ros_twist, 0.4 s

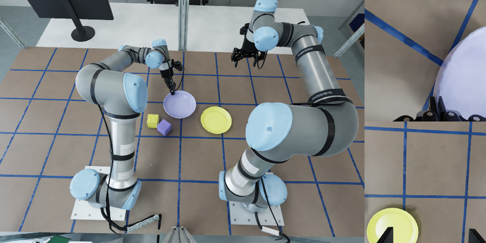R 576 -309 308, -2 -7 -100, 1 -100 7, 88. L 580 60 61, -40 -24 -88, -76 -44 47, 5. Camera -113 1 996, 47 -1 -88, 2 -100 2

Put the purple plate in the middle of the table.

right_twist: {linear: {x: 0.000, y: 0.000, z: 0.000}, angular: {x: 0.00, y: 0.00, z: 0.00}}
right_gripper: {position: 0.088}
left_twist: {linear: {x: -0.001, y: -0.001, z: -0.021}, angular: {x: 0.00, y: 0.00, z: 0.00}}
left_gripper: {position: 0.000}
